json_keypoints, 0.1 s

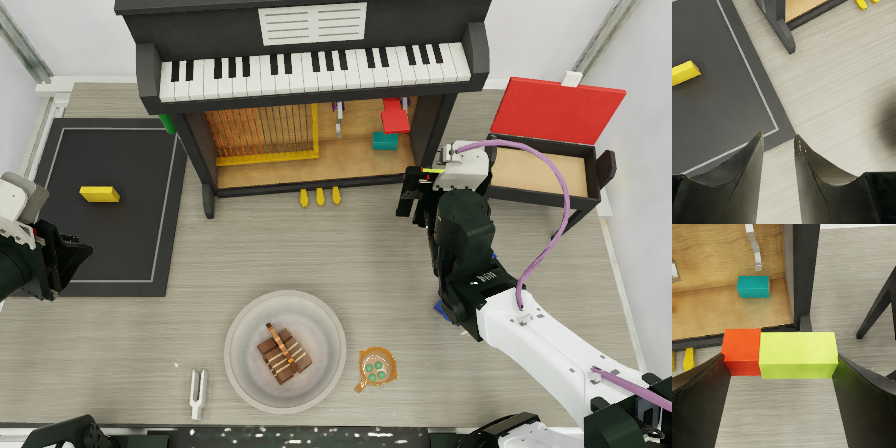R 404 -209 168, 97 -1 -24, -2 -100 -5, 75. L 258 289 247, 79 -36 -50, -41 -91 0, 26. Camera 12 -44 826, 43 -2 -90, 0 -100 2
{"right": {"points": [287.5, -207.9, 196.8, 404.9, -161.1, 170.6, 403.2, -256.0, 166.1]}, "left": {"points": [163.5, 331.8, 307.4, 248.8, 268.2, 247.4, 267.7, 309.9, 247.6]}}

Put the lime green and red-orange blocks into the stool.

{"right": {"points": [262.3, -231.0, 206.3, 376.4, -196.0, 166.4, 373.0, -271.7, 162.5]}, "left": {"points": [163.5, 331.8, 307.5, 248.7, 268.1, 247.5, 267.7, 309.9, 247.7]}}
